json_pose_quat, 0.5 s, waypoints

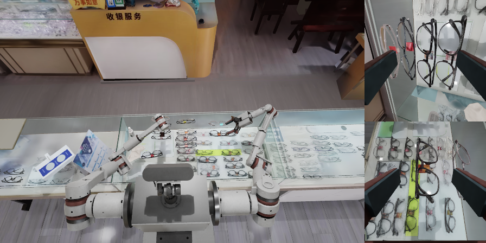R 573 -364 75, -2 67 -74, 100 2 -1, 70. L 582 89 76, 32 0 -95, -95 -2 -32, 78. Camera -165 -45 1338, 54 0 -84, -2 -100 -1
{"right": {"position": [0.573, -0.364, 0.075], "rotation": [0.260, -0.656, -0.664, -0.249], "gripper": 0.070}, "left": {"position": [0.582, 0.089, 0.076], "rotation": [0.111, -0.704, 0.692, -0.116], "gripper": 0.078}}

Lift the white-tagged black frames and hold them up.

{"right": {"gripper": 0.072}, "left": {"position": [0.584, 0.126, 0.068], "rotation": [0.137, -0.706, 0.682, -0.131]}}
